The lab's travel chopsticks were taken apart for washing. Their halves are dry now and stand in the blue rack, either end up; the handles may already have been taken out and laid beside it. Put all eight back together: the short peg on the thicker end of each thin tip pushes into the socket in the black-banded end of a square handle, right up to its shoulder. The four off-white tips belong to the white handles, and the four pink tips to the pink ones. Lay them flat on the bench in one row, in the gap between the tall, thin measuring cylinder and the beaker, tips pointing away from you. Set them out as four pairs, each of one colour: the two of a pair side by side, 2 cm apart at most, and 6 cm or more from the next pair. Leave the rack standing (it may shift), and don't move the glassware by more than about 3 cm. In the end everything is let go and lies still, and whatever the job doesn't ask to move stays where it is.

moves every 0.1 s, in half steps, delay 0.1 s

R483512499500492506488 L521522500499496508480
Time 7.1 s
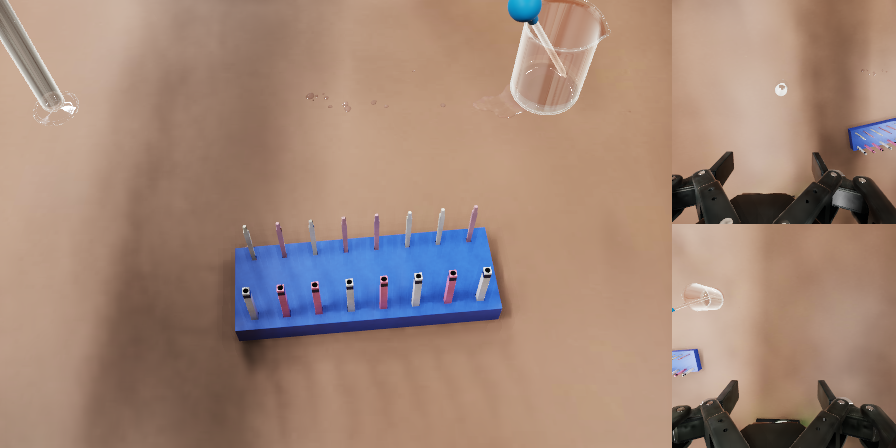C558 R633566375498600492600501499088e632509262 L392568391501600494599498483088e372510279

R466524501499482511488 L541542498500490518480
R472522501499486508490 L538538501500492516482
R474520501499488508484 L531534502502492514466
R467520499501482513484 L525534502502490517474
R459528502499480514484 L552552499501490523475
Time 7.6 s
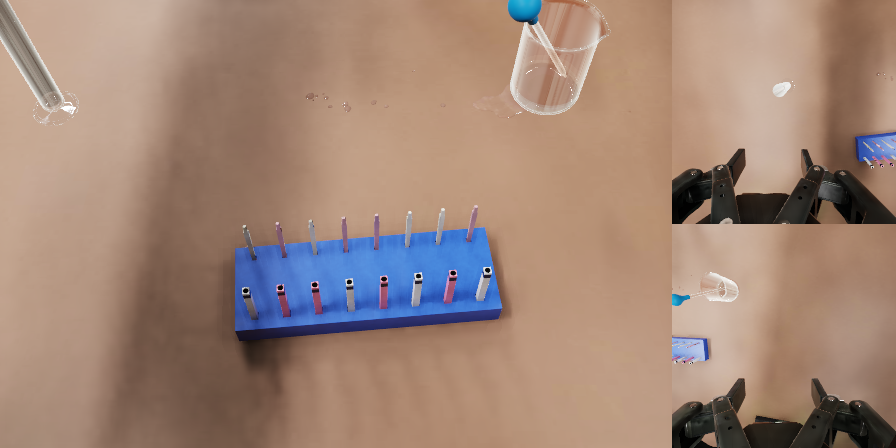C558 R626571375491599490599510512072e632509262 L400576390489599493599511491062e374511281

R477518501499490508493 L538534501502494514485
R477516501499490508485 L524526503503494513479
R469520501501484513485 L528526499506492516485
R457530500499480514484 L557548492506492522487
R476520503501488507493 L536534498503494513500
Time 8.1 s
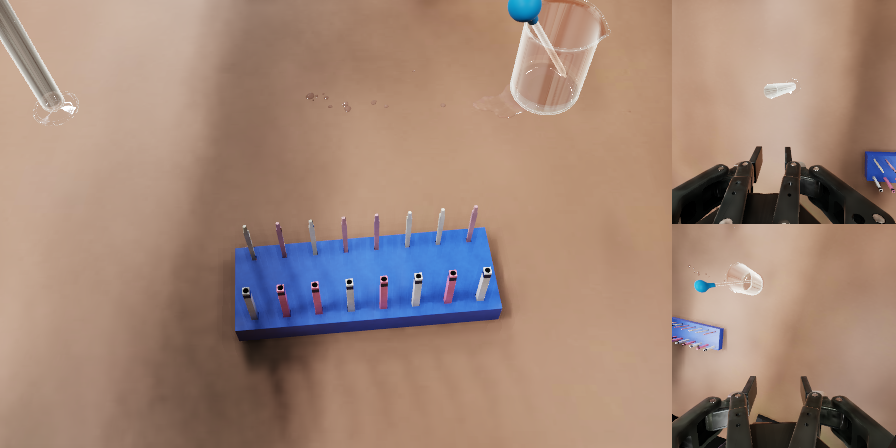C558 R616578375482597487593521528045e631509264 L414588389471596495596529499026e380514285

R477514501501490507488 L523524501505494512500
R469518498501484513488 L530526498509492516500
R456528496500480516490 L560546487511494522500
R476520503499488508500 L540532494508496515500
R476514500501490510492 L523520499509496511500
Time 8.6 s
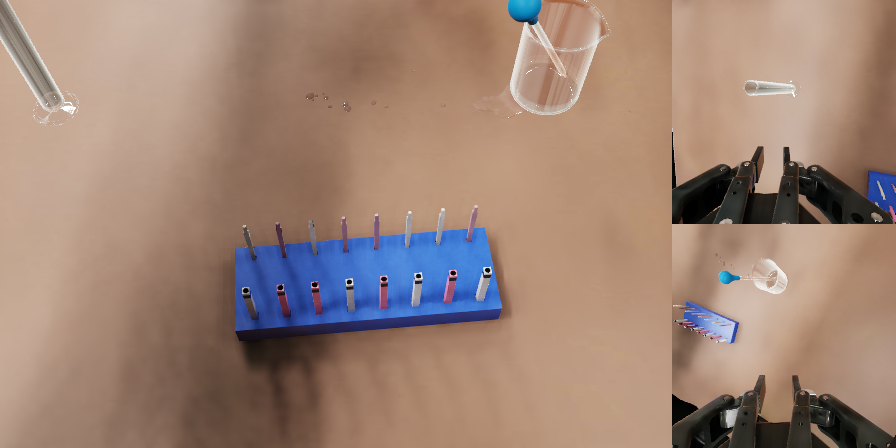C558 R609583374475595484587530540034e631510266 L424598387458591499591542505026e386517290

R468516497502484514492 L531522496513496512500
R459528496500482516494 L561544484516496518500
R476520500501490507500 L540532491509498513500
R476516500502490509500 L524520497509498511500
R466516495505484514500 L533518495518496511500
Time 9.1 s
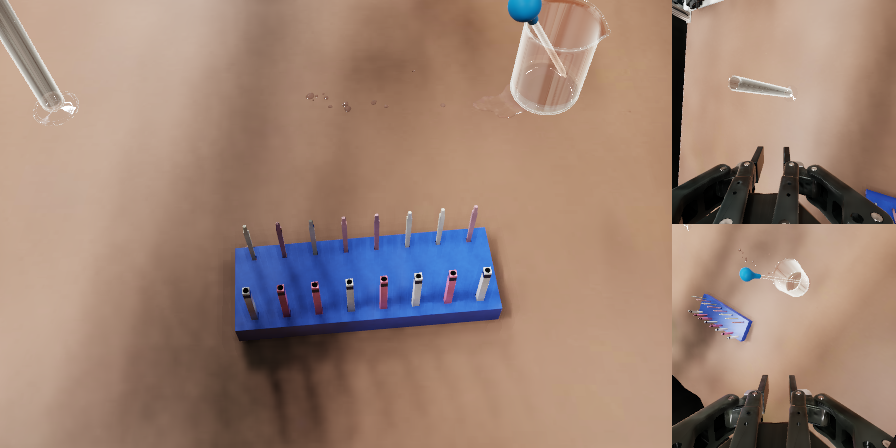C558 R602588374468593481578537550026e631511268 L432605386449586506586550512026e393520292

R457526493503484519500 L559536480522498516500
R458528497502484517500 L564544479522500516500
R459526496503482519500 L549534486522500513500
R459524496505484517500 L549526486521500511500
R459526493505486517500 L555528478522502510500
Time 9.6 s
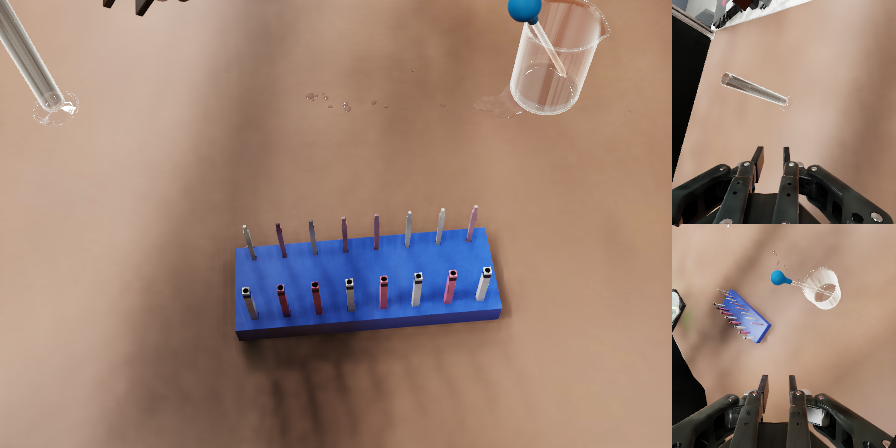C558 R590595372456587477561548563026e631512271 L447614380439576522579557524026e402525292

R457524493505484517500 L554530479524502509500
R458526495506484519500 L551528479522504507500
R459526496506486519500 L551528476522506507500
R459526493507486520500 L553528475524506506500
R459524493506486519500 L551526473524506503500
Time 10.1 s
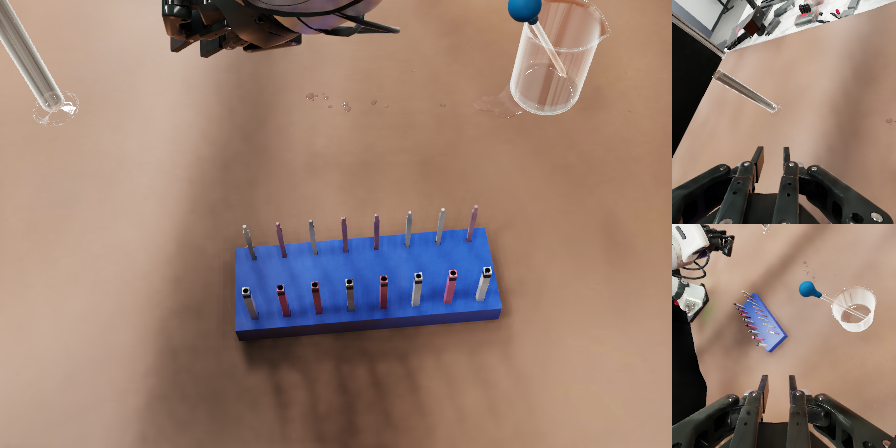C558 R579601370445579474542553573026e630513274 L462622374436565540577556532026e411530291

R461524492507488517500 L550522472524506503500
R460524490509488519500 L550522472523506501500
R460524490509490519500 L550524472523506501500
R461526492510490520500 L550524472523508499500
R459526493510490520500 L550520469524510497500
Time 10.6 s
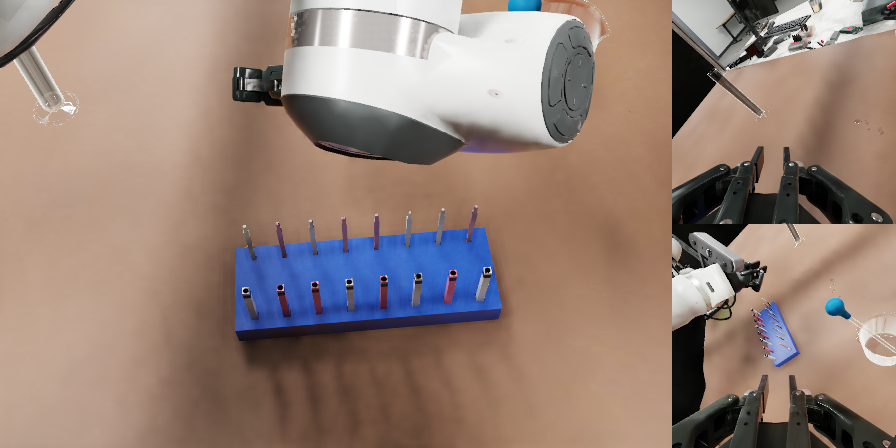C558 R568607367435571472524553581026e630514276 L475629366438555557579549538026e420535287

R461526489509490519500 L550520466523510499500
R462528491512490519500 L549522465521510497500
R461528492513492521500 L549524465522510494500
R462528491513492521500 L547520466522512494500
R464530489513494521500 L546518462522514494500
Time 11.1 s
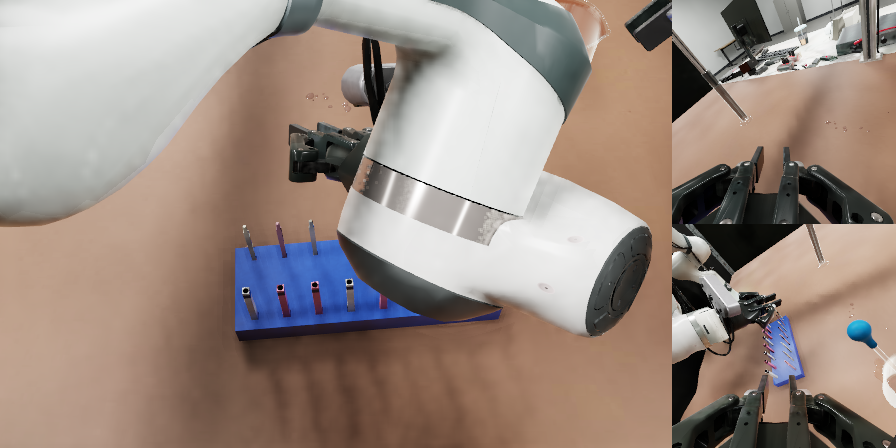C558 R559614364426562472508548587026e630515280 L487634357446545571584539539026e427540282

R464530489513494521500 L545520460520512493500
R467532487514496519500 L545520460517512493500
R465534488516496518500 L545518460517514493500
R467536487517498517500 L545518458519514491500
R468538485516498518500 L543520455518514490500
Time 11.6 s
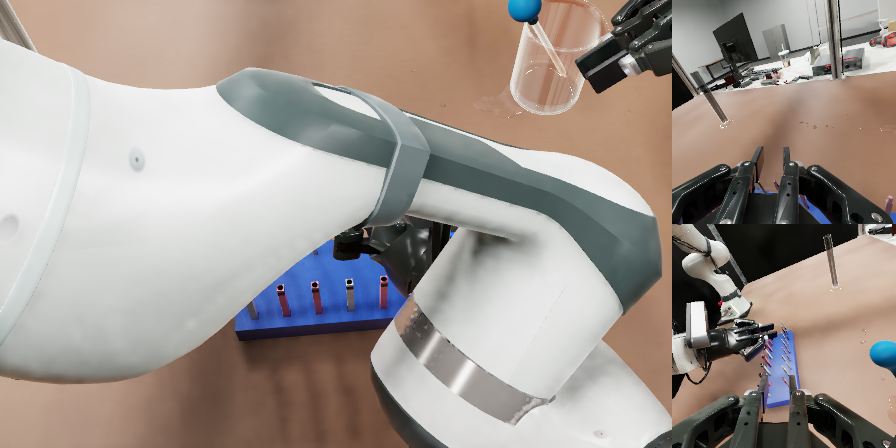C558 R549623360417550476494535593026e629518284 L501640344461534585591525532026e433545275

R470542484517500517500 L541520453516514491500
R473546481519500515500 L541518453515516490500
R473546481520502514500 L538518453515516490500
R476550479522502513500 L539518450514516488500
R480556477523504511500 L539520450515516487500
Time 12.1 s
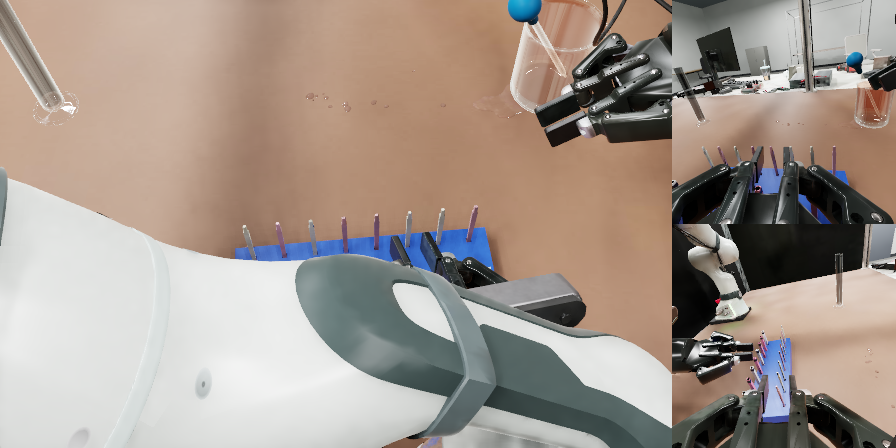C558 R542634356411542483490519598026e629521288 L511646332475526593597514522026e438549268

R482560473522504510500 L540518452514516488500
R481560479517504507500 L532530461513514491500
R484556488512502505500 L527536476511510491500
R485550492508502503500 L522536486509508492500
R488540495507502502500 L521526487506508495500
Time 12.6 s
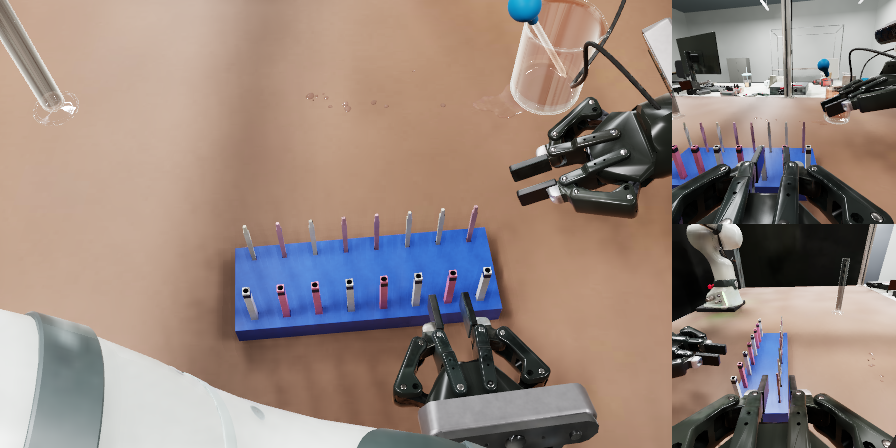C558 R538651350408538491492503600026e628526295 L520655321490517598600502510026e443557262

R493522498506502500500 L514512488505504496500
R493518501 L506514500
R494520502 L502518509
R493524501 L501520510
R494518502 L502514506
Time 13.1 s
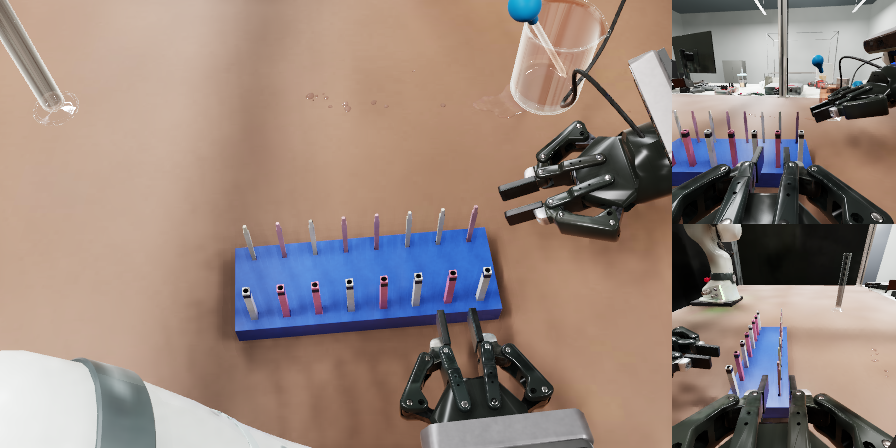C558 R536657349408537492492501600026e628530300 L521659321492516598600500508026e445562261

R494512502 L504510505
R494512502 L504512505
R496516501 L502516506
R497516503 L501514504
R500508503 L503506503
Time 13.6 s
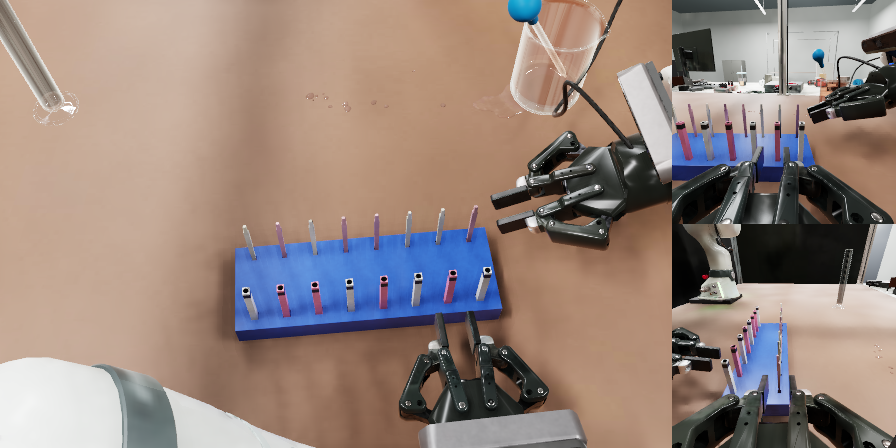C558 R535660349408538493492501600026e627532302 L521663322492515598600500508026e445564261

R498502501
hold
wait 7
R489510499 L500506516
R479518497 L500510527
R473524497 L501512531
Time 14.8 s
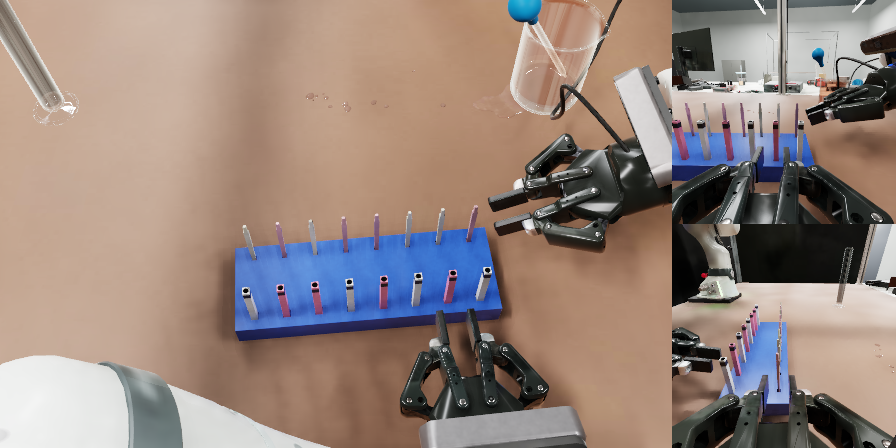C558 R533662349408538493492500600026e627534303 L521664325492515598600500508026e445565262

R479520500 L503508521
R486512502 L502504511
R491506502 L500502506
R490504501 L499504508
R489506502 L499502511
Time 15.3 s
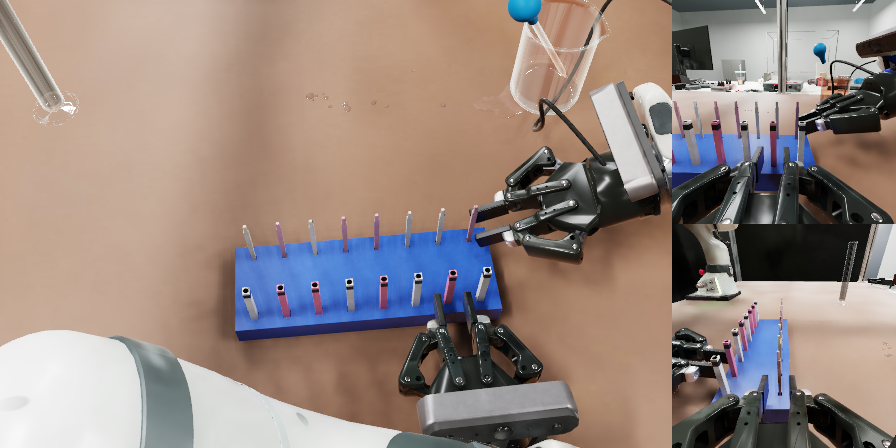C558 R530664348408538493492500600026e625537305 L521665328492516598600500508026e446566264

R484508500 L499504514
R483508502 L500504516
R489504502 L499502508
R494502502501500502475 L500500503500502500474
R498502501501500502475 L502500499500502500474
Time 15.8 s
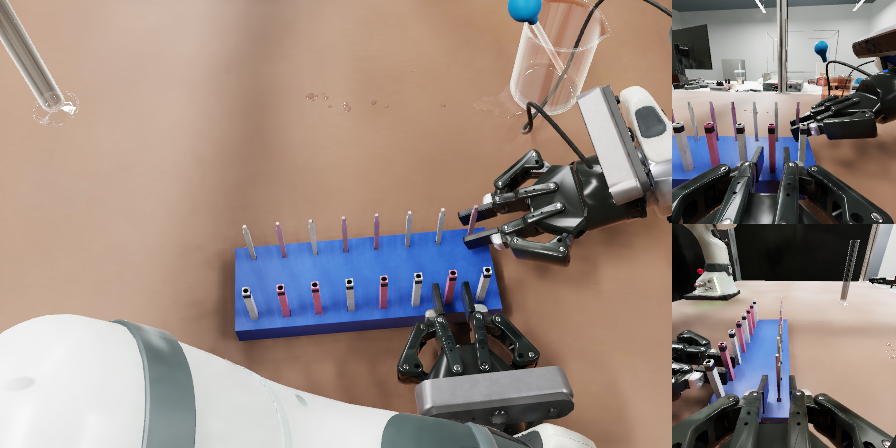C558 R527665348408538493492500600024e624538306 L521666331492516598600500508024e446567265

R498502501498500501477 L499498498500500500477
R500500503498500501487 L499498498500500500486
L499498498500500500494
L499498498500500500494
L499498498500500500494
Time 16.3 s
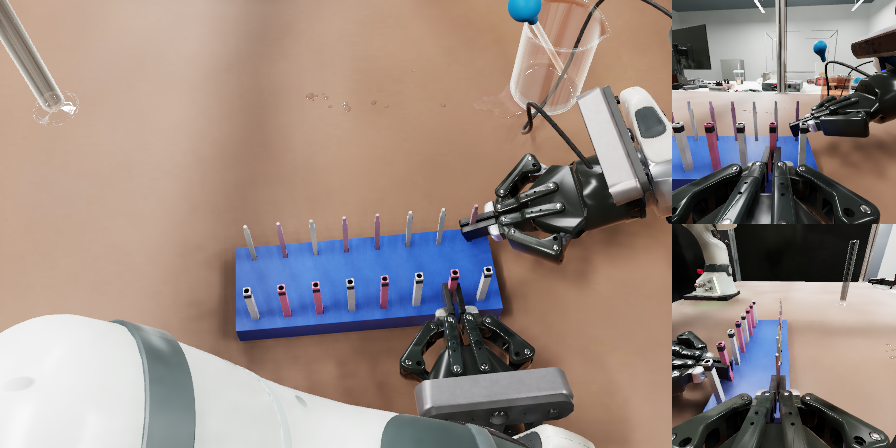C558 R527666348408537493492500600004e624538306 L521666331493516598600500507007e445566265

hold
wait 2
R500476500 L500476500
R500452500 L500450500
R502436499496498490496 L500444500496504511494
R502442496490494480496 L499456498494508521494
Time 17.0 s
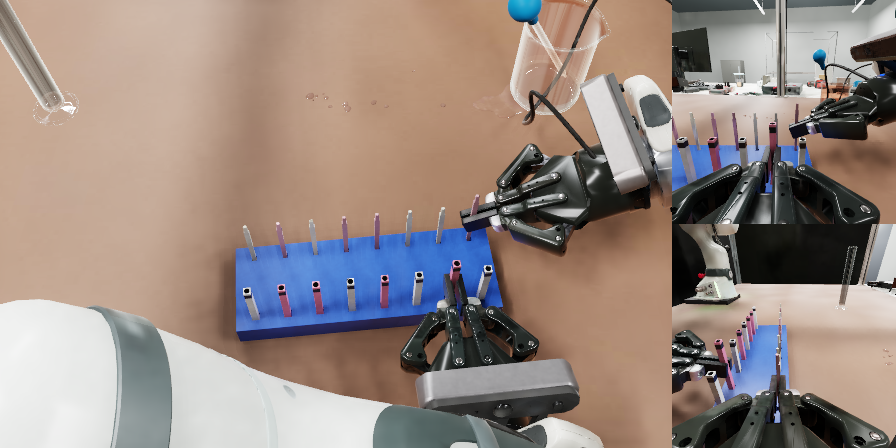C558 R527658349408539492492502600004e624533302 L522657331493516599600503506007e444561265

R505456488485490471496 L496474501495510528494
R510462481484488469496 L500474503495512534494
R523472472484488466496 L501472502492514534494
R528476465484488466496 L498468501491514535494
R528482459484488466496 L493470501492514536494
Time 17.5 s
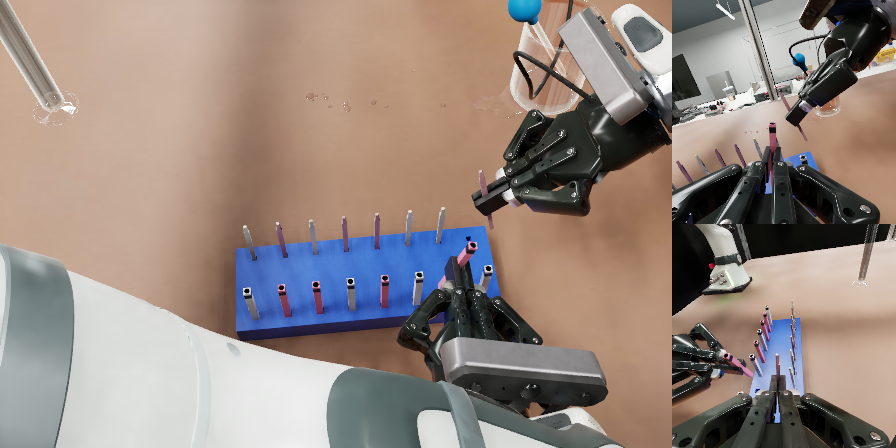C558 R530649344424560476485519597004e620522289 L521650331499521598594533494007e439550265

R528482459482488468496 L494472500494512535494
R531482459482490468496 L494472500494512535494
R531480462482490468496 L493472501492514534494
R528480465484488466496 L490472501492514534494
R528482465484488466496 L490472501494512535494
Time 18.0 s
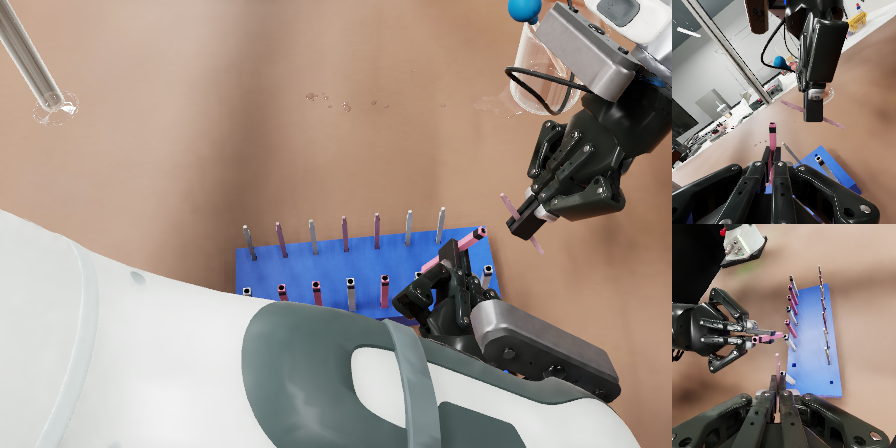C558 R537644333448575459484539591004e618518282 L519642331503527596577561481007e432540267

R525484468482488468496 L493472498494512535494
R523484469482488468496 L492474499491512535494
R520484477482488468496 L486474499491512535494
R517488480485490468496 L484474500492512536494
R514490482484490469496 L483486496494514535494
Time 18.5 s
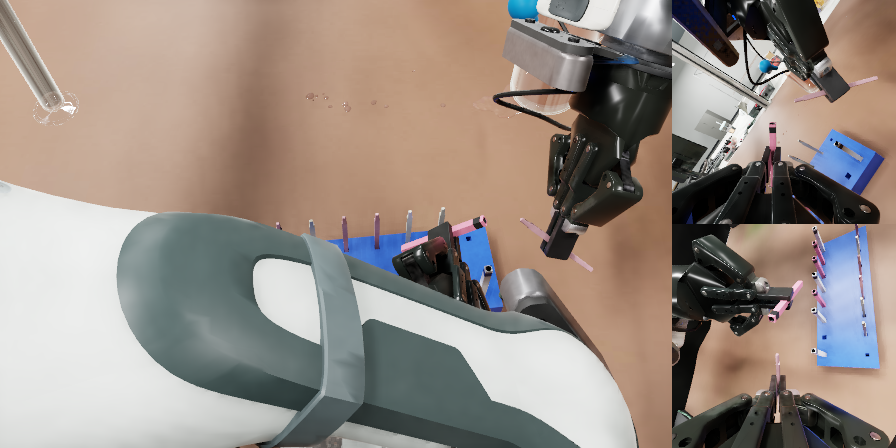C558 R543640326476578443489556582004e615520283 L516635330503534594550581468007e425532267

R512490484482488468496 L480496496492514534494
R508490485482488468496 L482506497492512534494
R505490488484488466496 L489510499492512536494
R498490491484488466496 L500510497492512536494
R492492497482488468496 L509508498492512534494
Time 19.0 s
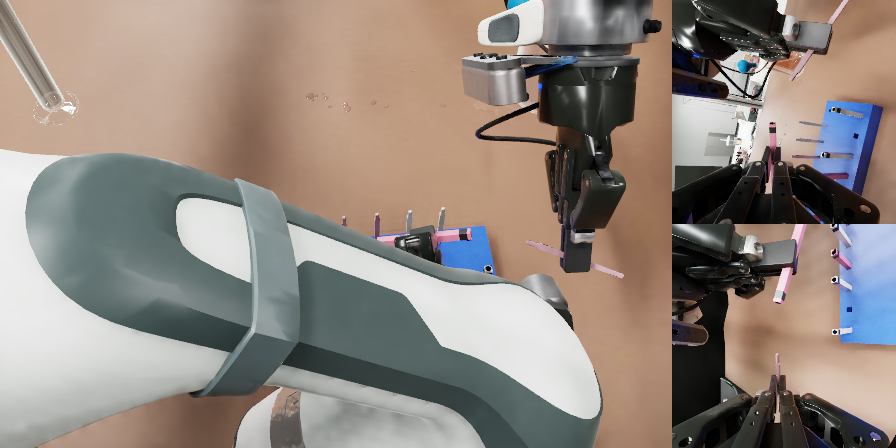C558 R545638322502572431499569572004e609527291 L512636329503541591520589459007e421528268

R487496503482490468496 L517502498492512534494
R488496505484490469496 L517502498494512535494
R486494505490492480496 L517502498496508522494
R484496503495496491496 L517500498498502510494
R494496502 L511500501
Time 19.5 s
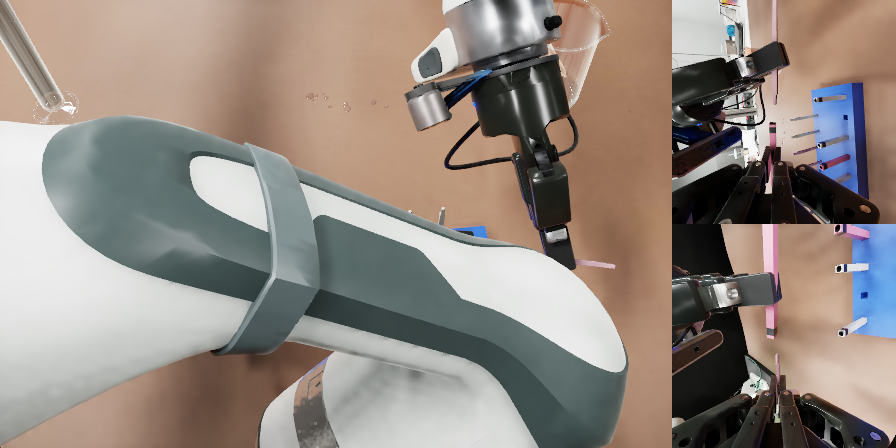C558 R542638322525560424511577563004e598542301 L516636328500546589492588454007e422530269

R500494500 L505502503
hold
hold
hold
hold
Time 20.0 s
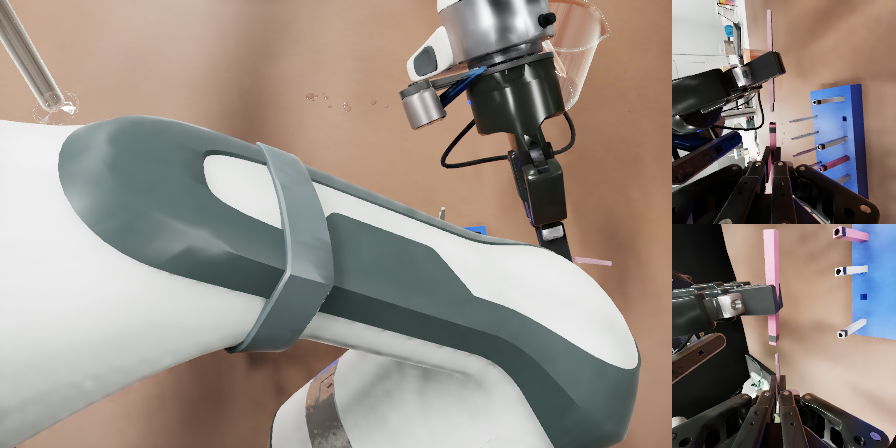C558 R542638322525559423511577563004e597542301 L516637328499546589492588454007e423530269

hold
hold
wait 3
L506498500
L513498502
L514500501
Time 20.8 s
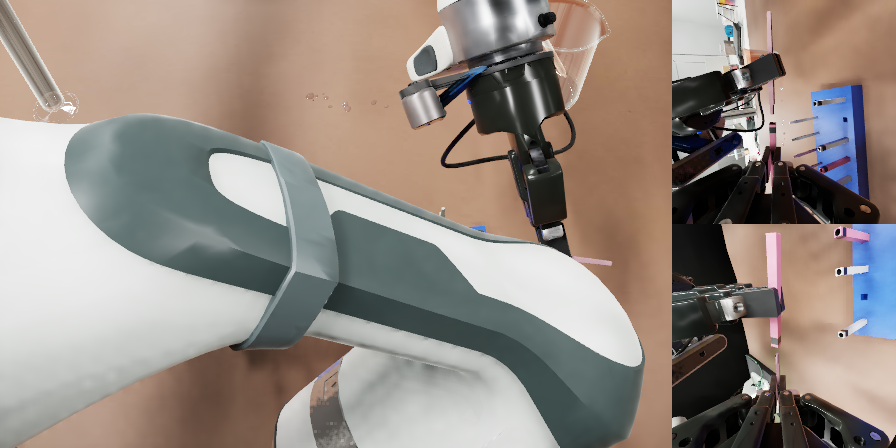C558 R542637322525559423511577563004e597542301 L518636328500546589492588454007e424531270

L510502499
L510500496
L513498497
L516500497
L516500497
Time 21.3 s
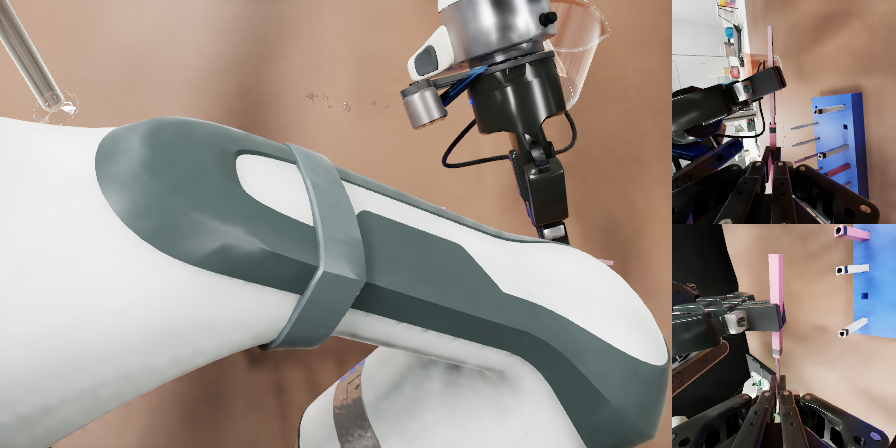C558 R542637322525559423511577563004e597542301 L521637328500546589492588454007e425533270

L514500498
L511500498
L507500499
L507498499
L503498500
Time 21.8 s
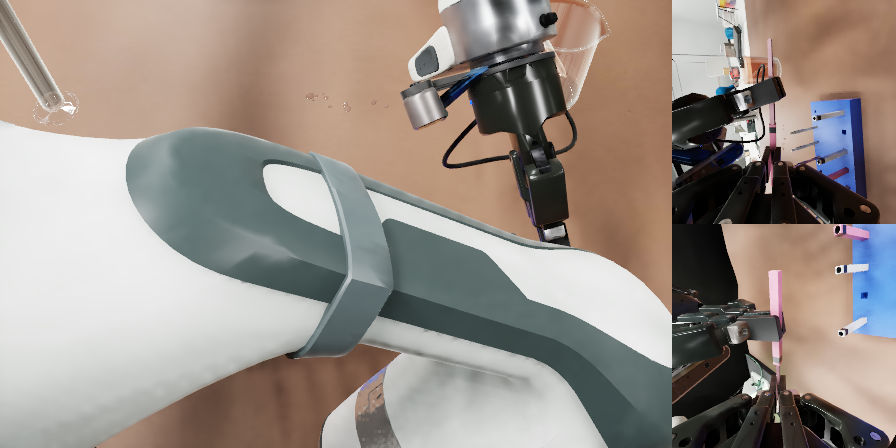C558 R542638322525559423511577563004e597542301 L522637328499546589492588454007e427534270

L498498501
hold
hold
hold
hold
R500500500500500500518
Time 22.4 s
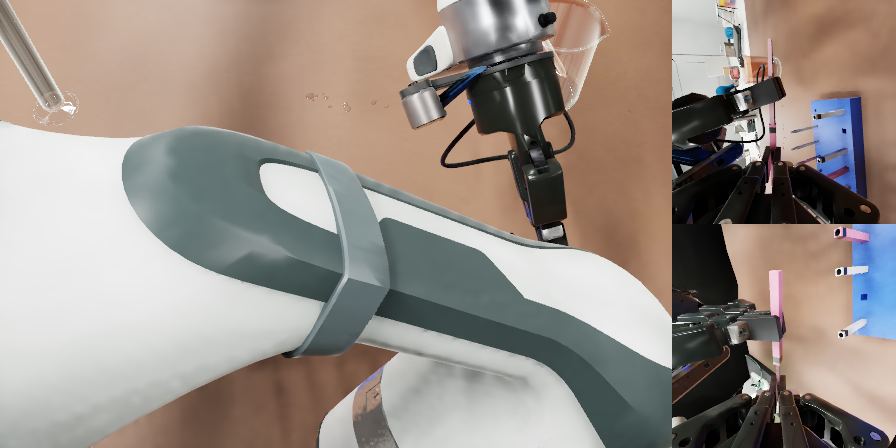C558 R542637322525559424511577563004e597542301 L522637328499546589492588454007e426534270

R498500501500500500518
R494484521501500502518
R494472545503500503508
R506470543508504515500 L471502512493490495494
R521482530514508525500 L446502529485482489494
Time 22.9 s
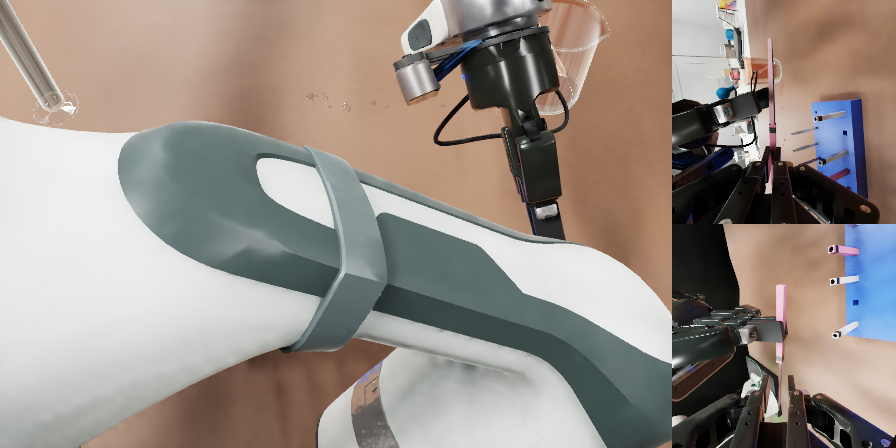C558 R540633327522562424509576564023e598542301 L522637328499547588493588453007e426533270

R524494509512508519500 L457498527488488492494
R527498497510506518500 L463500527486486491494
R526510499511506522500 L455508524487478488494
R530508500512508519500 L460504527486484491494
R524506506510508520500 L466504540485486489494
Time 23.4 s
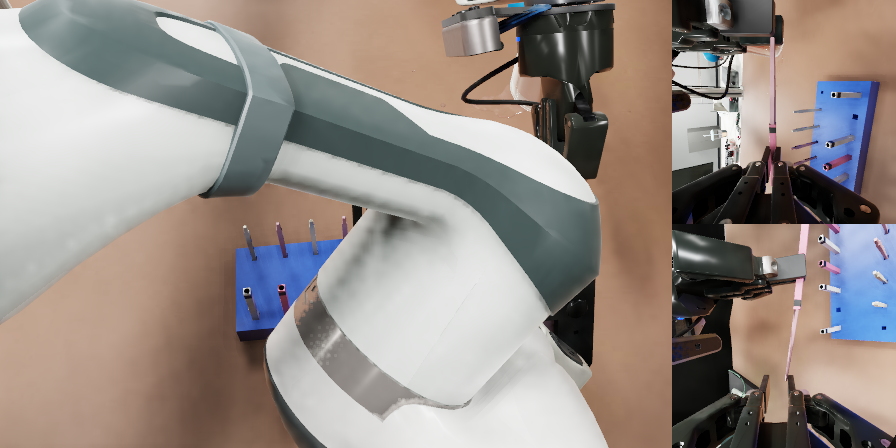C558 R546632330501572431500569572023e608530294 L509637338490559580512581442007e419529274

R503522513513506523500 L466510543482480486494
R508528512510506518500 L473510539486484491494
R508520512510506518500 L482508546486484491494
R489518518514506525500 L483510544484478488494
R492520512512506519500 L487510543486484491494
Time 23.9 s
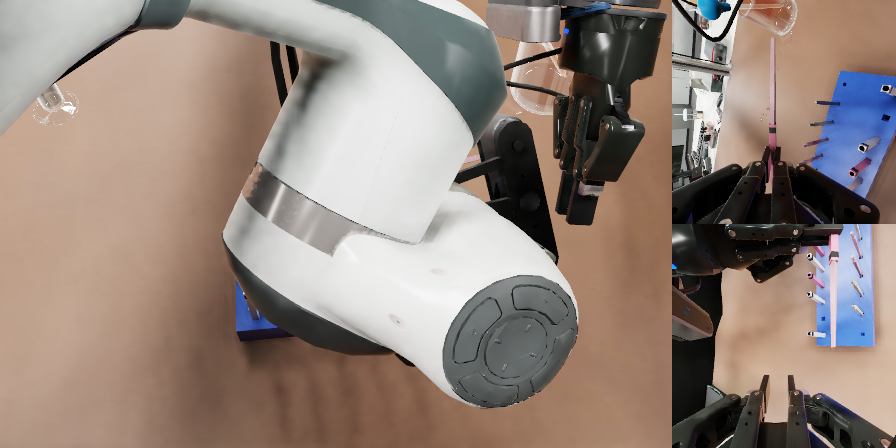C558 R545636334485577438492561578023e614524290 L503639347484569571529572437007e415527279

R495520510510506518500 L487514552485486489494
R483520517514508525500 L489518547485480486494
R491518514512508519500 L493510543486484491494
R496520511510506518500 L494516551485484489494
R482516519513506523500 L494524545482478486494
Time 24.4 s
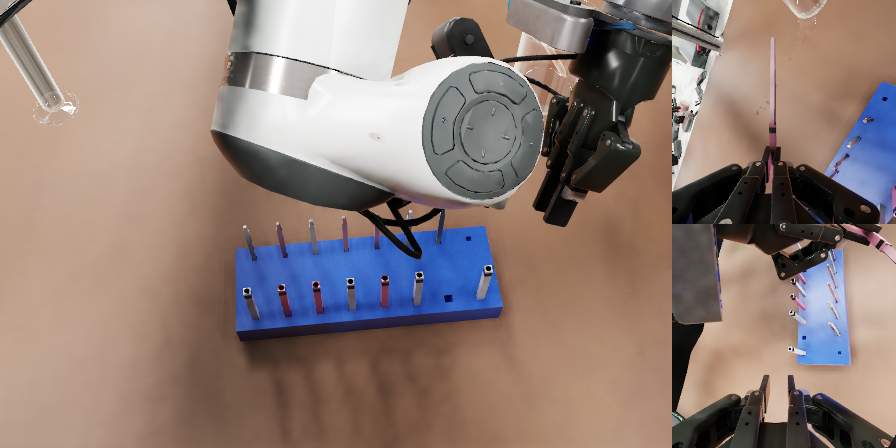C558 R541641338465578448486550585023e617521287 L499642361482580558548558435007e414530288

R488518513512506519500 L494518545486484491494
R495520510512506519500 L495524549486486491494
R482516516514508525500 L500530543484480488494
R489516512512508519500 L499524541485484489494
R494520511512506519500 L500532545485484489494
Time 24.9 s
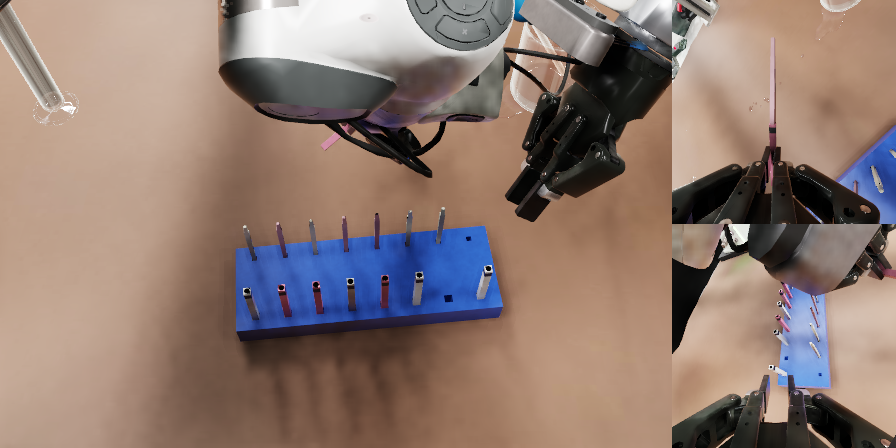C558 R537645342447574459484539591023e619521288 L497647373482588545564545438007e414535295

R480518520514506525500 L505538539482480486494
R489520515510506520500 L505530533486484491494
R492524512512506519500 L501532537485484489494
R480520517515508526500 L508534527481478485494
R479532516518512532500 L507538539478474482494
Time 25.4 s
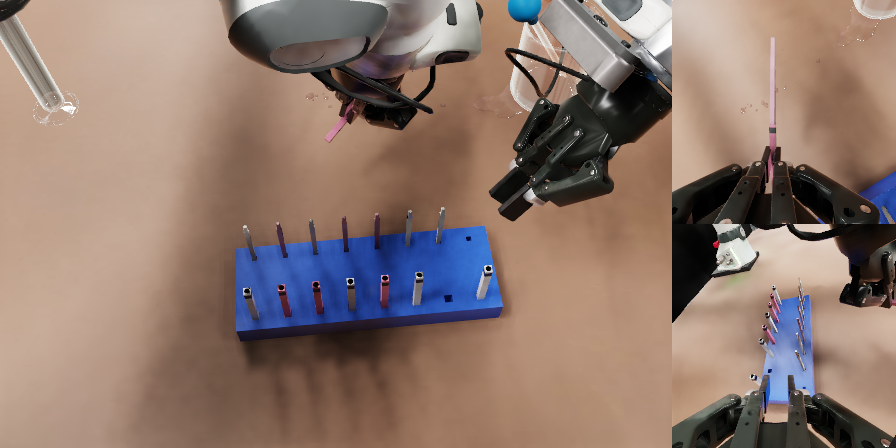C558 R532650346429565472484524596023e622524292 L497656383487595528580527447007e414545305

R483540515518512532500 L502542541477474483494
R485536510519512531500 L508532525477474483494
R484534503518510529500 L509526519477474483494
R487538501518510529500 L505526517478474482494
R488538505518510532500 L503528513478474482494
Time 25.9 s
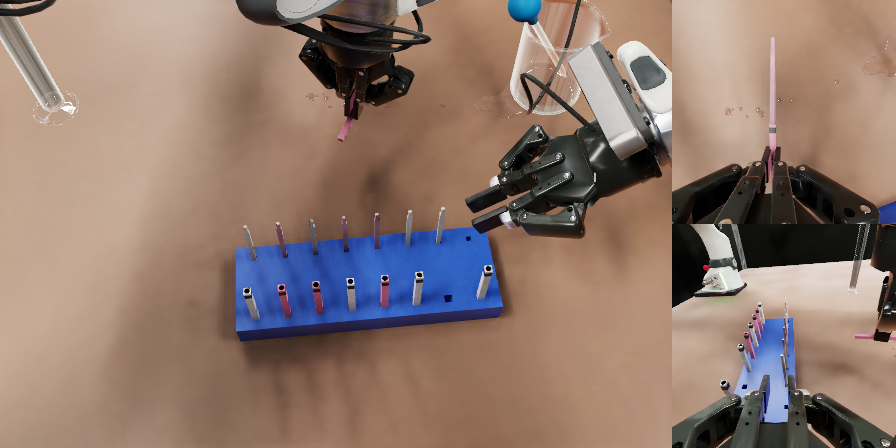C558 R528659348411545488490505599023e627532301 L497665391498600506594504466007e412556315

R495522504512506519500 L505524506478474482494
R501508504504502505500 L507520505478474482494
R498492501 L505518503478474482494
R497496497 L504516502478474482494
R505506496 L504516499482480486494
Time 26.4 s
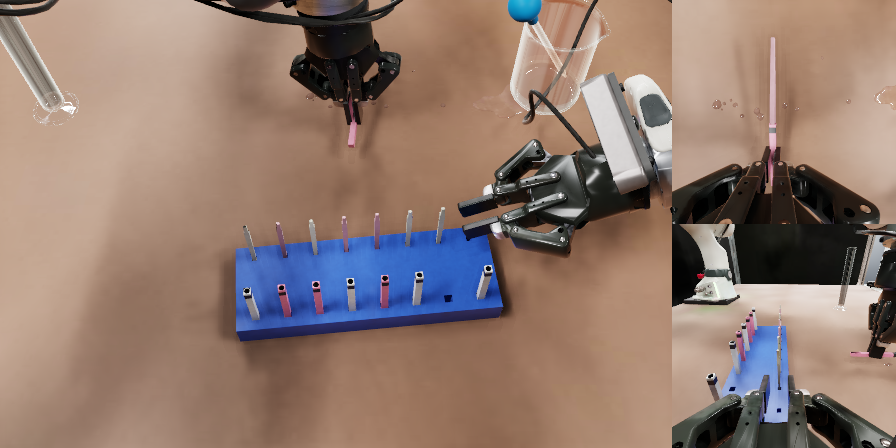C558 R526661348407537493493500600023e630537306 L497670393513599490598486489007e408562321

R508506501 L504514499487484488494
L507512499492490494494
L504514499
L503514497
L503514500
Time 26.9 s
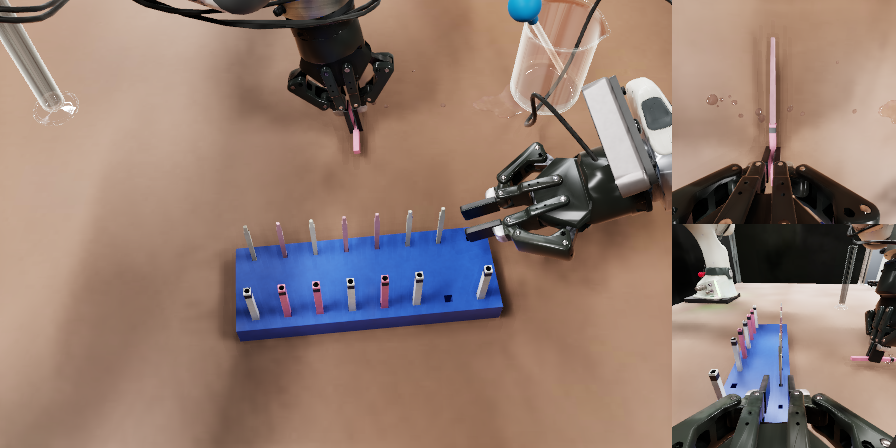C558 R527662348408537493492500600023e630537306 L498675392521596484598479501007e405566323

L500508503502500499514
L501504502502500499507
L502500499500500500506
hold
hold
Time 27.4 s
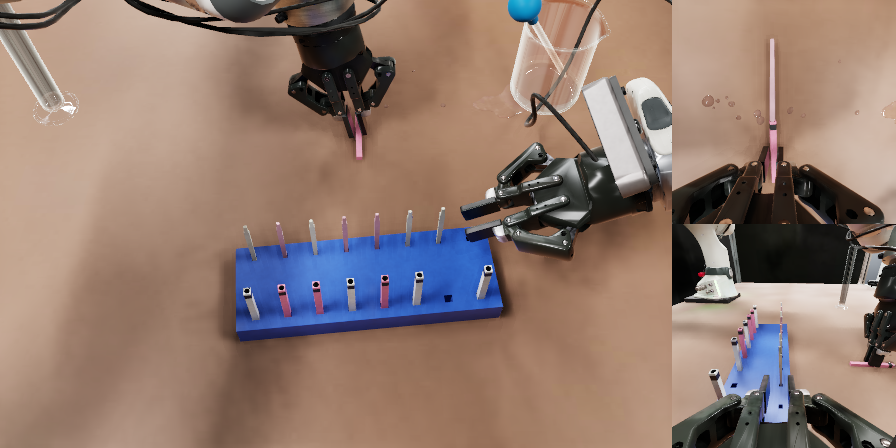C558 R527662348408537493492500600023e630537306 L498676393521596485598479501013e405566323

hold
hold
L502462499
L502424496
L505394482513500502500
L509396468525496504500
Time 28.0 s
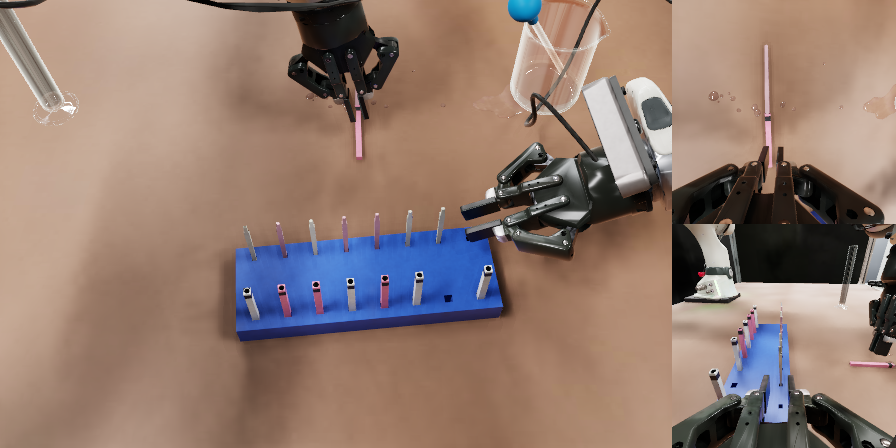C558 R527662348408538493492500600023e630537306 L499662392521597487598479500013e405558319

L519418443535494504509
L524430431538494507509
L521460430534494505507
L524480436528496505500
L521494445524496503500
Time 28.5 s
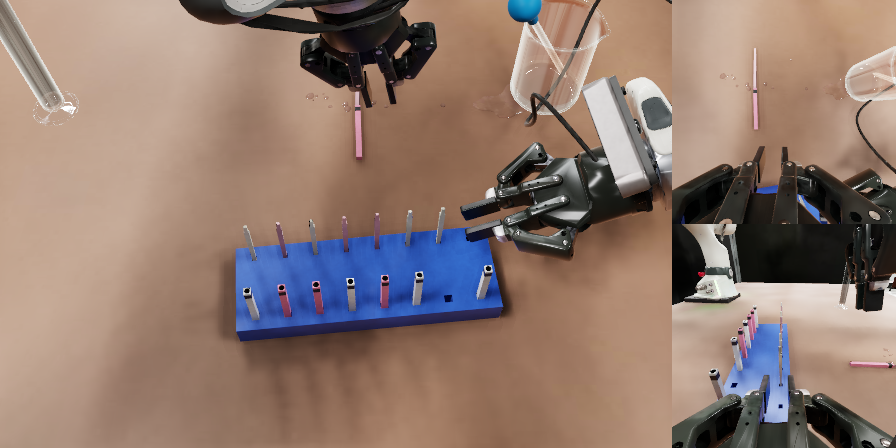C558 R527662348408538493492500600023e630537306 L505645377516597515599484499022e406535303

L512496468515496502500
L512494463517498501500
L515498457521496503500
L528502432527496503500
L520498453518498503500
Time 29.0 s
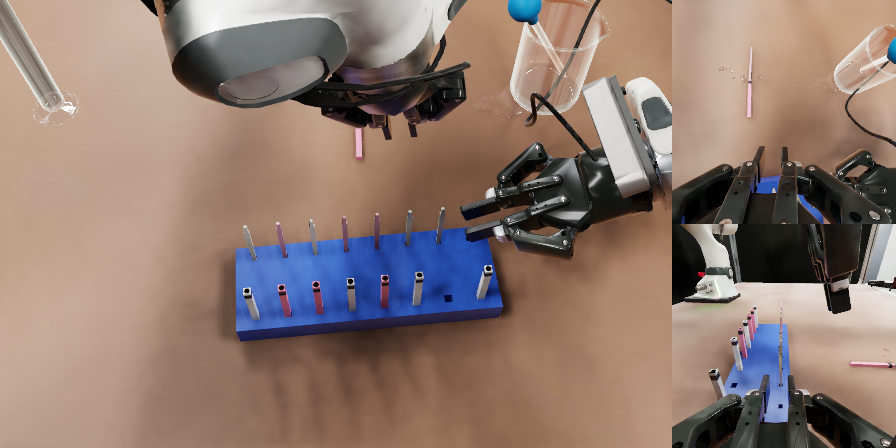C558 R527662348408538493492500600023e630537306 L512644362513593536599487498022e410530291

L512498468517496501500
L511502464521496503500
L530502431527498503500
L522498449515498502500
L512498471515496502500
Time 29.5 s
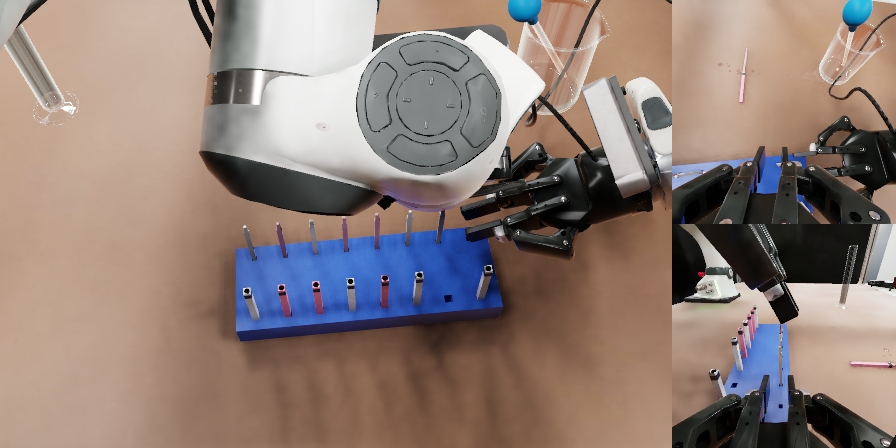C558 R527662348408538493492500600023e630537306 L517644350510586550599489498022e416528281

L513500467521496503500
L530504431528496505500
L520502450518496503500
L516504475518496503500
L517510471524496503500
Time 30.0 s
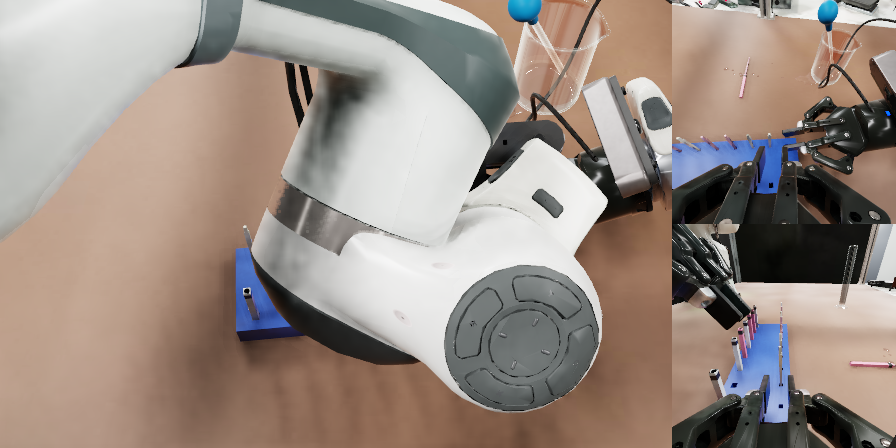C558 R527662348408538493492500600023e630537306 L521643340505575566600493500022e423530271

L525512446525498504500
L528514441530496503500
L521516466532494503500
L522528465539494505500
L521532455541494507500
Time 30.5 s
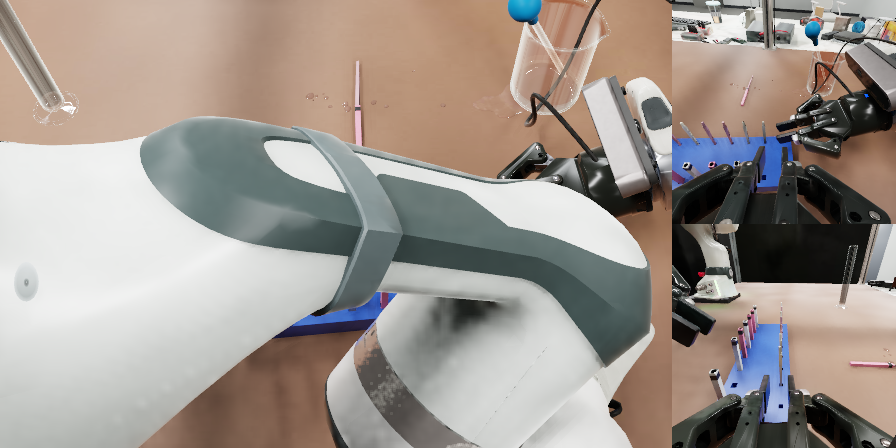C558 R527662348408538493492500600023e630537306 L526647327501556583600496502022e431538262

L516528473539494505500
L512528487537494505500
L511530491538494507500
L511528488539494505500
L510526494524496503500
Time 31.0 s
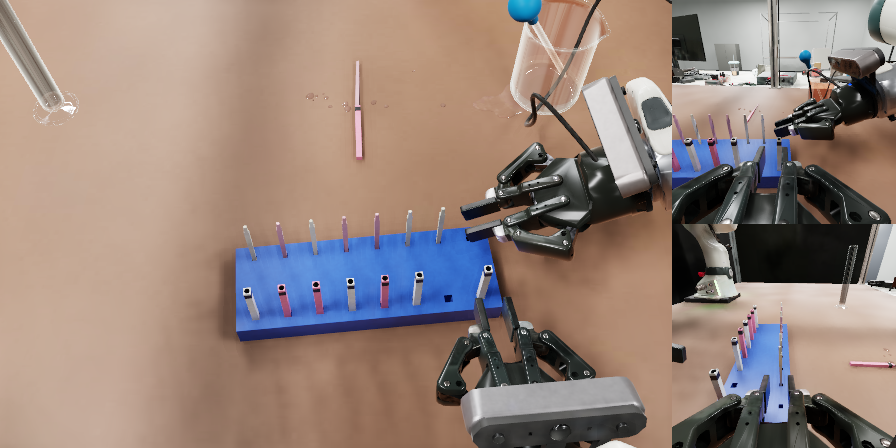C558 R527662348408538493492500600023e630537306 L529655320493518598600500507022e444559250

L507524502506498500500
L502516511
L501516510
L498522504
L500522503
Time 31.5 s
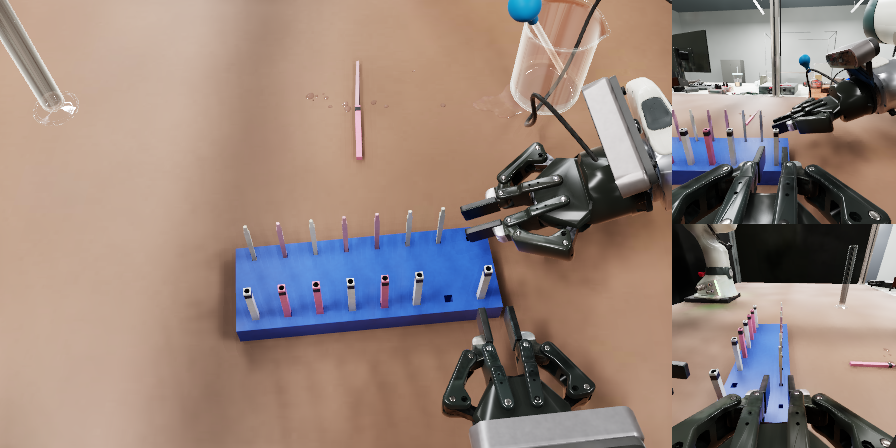C558 R527662348408538493492500600023e630537306 L530660321492516598600500508022e446568248

L500512503
L501512504
L500514506
L501520507
L501520507
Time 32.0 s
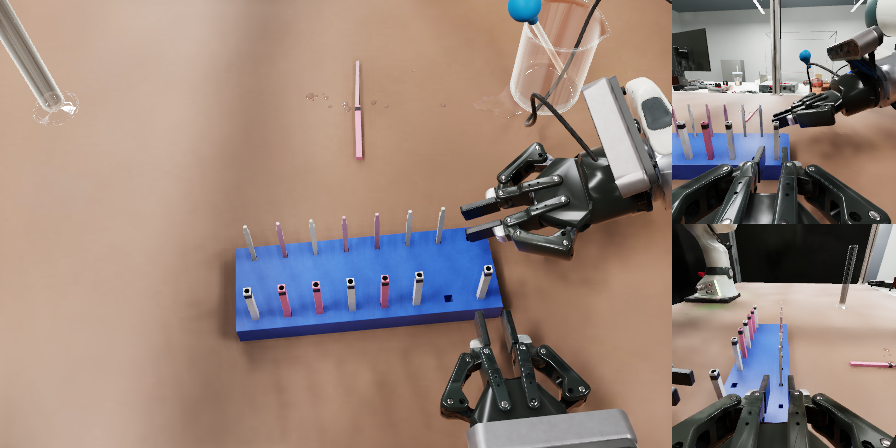C558 R527662348408538493492500600023e630537306 L530662322492516598600500508022e447571248

L501512504
L501506502
hold
hold
hold
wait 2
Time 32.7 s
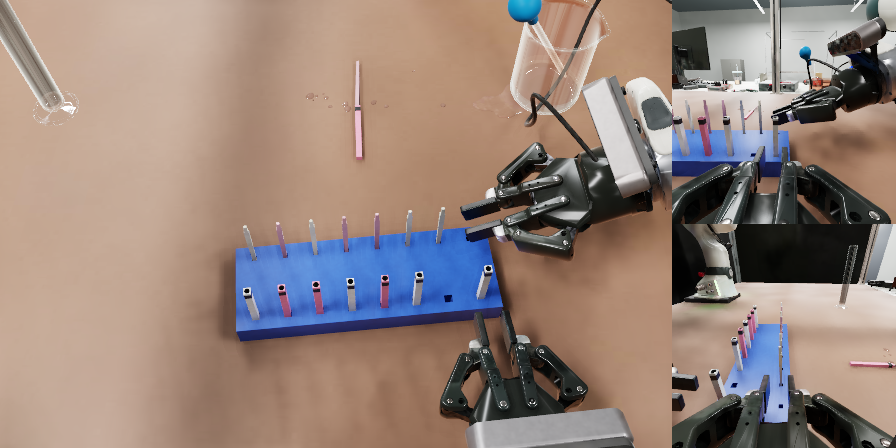C558 R527662348408538493492500600023e630537306 L530664322492516598600500508022e447572249

hold
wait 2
R487504501 L499502517
R479510500 L500504530
R476514503 L499506535
R483514505 L500504524
